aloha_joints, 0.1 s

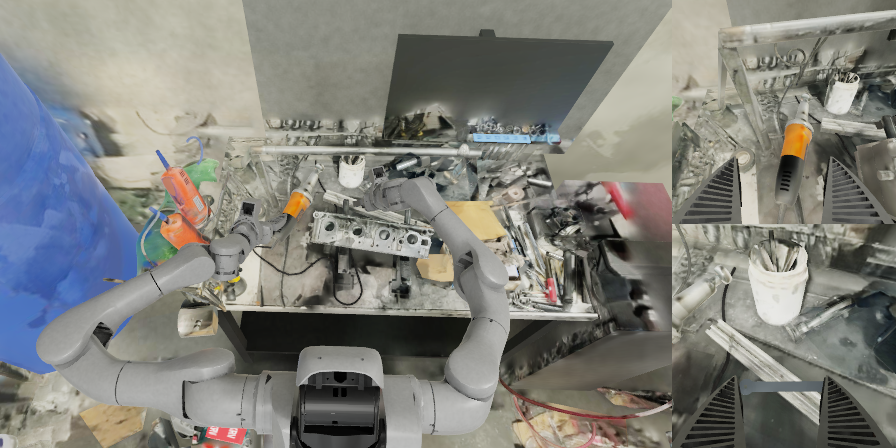R joints 14 -30 -62 -72 95 -58 -36, 722 -98 98, 51 16 -84, 29 -96 0, 93. L joints 12 88 44 -141 -112 25 48, 571 219 226, 77 -13 -62, -17 -99 0, 95. Camera -110 16 1275, 53 0 -85, 3 -100 2
[0.205, 1.537, 0.764, -2.464, -1.960, 0.441, 0.844, 0.79, 0.252, -0.525, -1.084, -1.251, 1.652, -1.018, -0.631, 0.78]

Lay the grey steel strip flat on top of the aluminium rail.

[0.205, 1.537, 0.764, -2.464, -1.960, 0.441, 0.844, 0.80, 0.265, -0.499, -1.095, -1.206, 1.639, -1.016, -0.618, 0.76]
